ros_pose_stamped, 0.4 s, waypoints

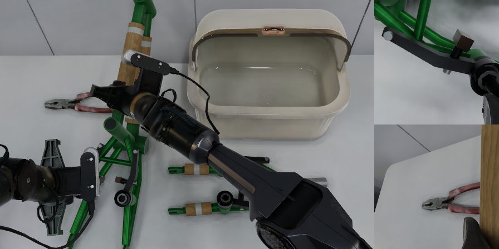R 502 180 171, 67 51 -54, 13 -79 -59, 32. L 301 263 130, 34 -6 -94, -94 -11 -34, 10. Camera -13 -8 852, 54 6 -84, 3 -100 -5
right_pose: {position: {x: 0.5022, y: 0.1805, z: 0.1708}, orientation: {x: -0.875, y: 0.054, z: -0.362, w: 0.316}}
right_gripper: {position: 0.0324}
left_pose: {position: {x: 0.3015, y: 0.2633, z: 0.1298}, orientation: {x: -0.729, y: 0.662, z: -0.151, w: 0.093}}
left_gripper: {position: 0.0102}

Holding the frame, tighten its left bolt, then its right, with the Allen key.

right_pose: {position: {x: 0.5021, y: 0.1807, z: 0.1708}, orientation: {x: -0.876, y: 0.054, z: -0.362, w: 0.315}}
right_gripper: {position: 0.0000}
left_pose: {position: {x: 0.3041, y: 0.2644, z: 0.1290}, orientation: {x: -0.597, y: 0.784, z: -0.123, w: 0.117}}
left_gripper: {position: 0.0000}
